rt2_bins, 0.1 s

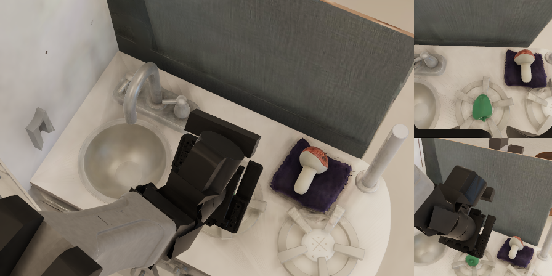R 265 -37 114, 65 1 -76, 3 -100 2, 65. Camera -4 -167 971, 37 20 -91, 47 -88 0

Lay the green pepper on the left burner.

1 128 128 128 128 128 128 29
